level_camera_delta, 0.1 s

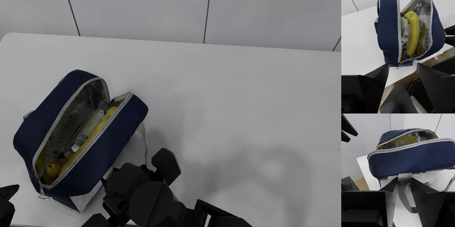R -107 513 218, -69 35 63, 67 -2 74, 17. L -272 463 192, 33 75 57, 86 1 -51, 50. Camera 673, 0 82 57, 100 0 0

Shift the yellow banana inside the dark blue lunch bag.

R500500500500500500483 L496537495505499497499
